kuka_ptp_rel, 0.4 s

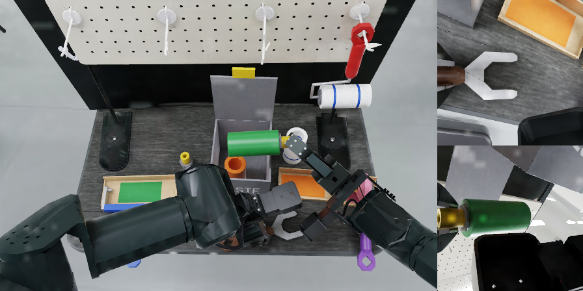R joints -34 -35 71 -63 65 8 -60, 535 -110 230, 53 74 40, -64 4 77, 23. L joints -52 12 -87 -75 41 55 -14, 421 -51 20, 10 -33 -94, -96 -27 0, 22. Camera 145 -1 865, 52 5 -85, 1 -100 -5

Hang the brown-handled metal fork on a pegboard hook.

R: GRIP(0.0)
L: PTP_REL {A1 -3.45, A2 3.19, A3 4.01, A4 -10.51, A5 5.12, A6 9.47, A7 2.52}
L: GRIP(0.0)
